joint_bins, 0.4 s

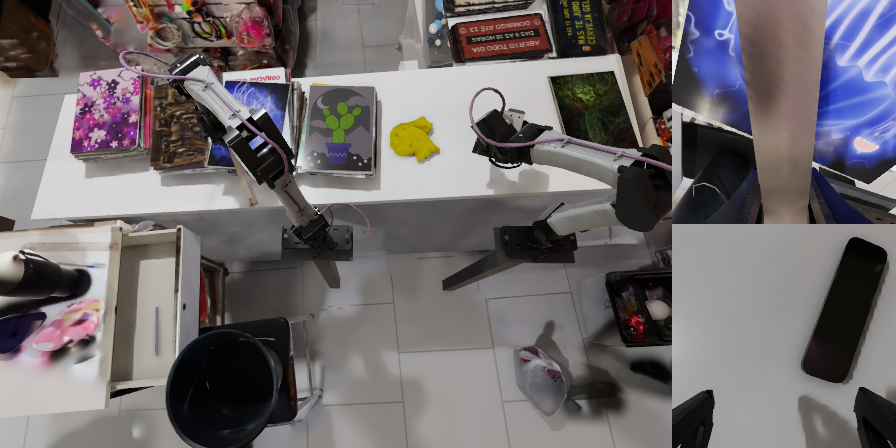R joints 41 79 42 -36 32 53, 259 -200 99, 55 -23 -81, -31 -95 6, 71. L joints 42 106 99 -89 -5 18, 223 535 184, -15 -1 -99, 40 -91 -5, 21. Camera -250 195 1048, 27 6 -96, 2 -100 -5

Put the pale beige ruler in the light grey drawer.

121 138 119 143 141 147 206 155 125 116 142 124 161 27
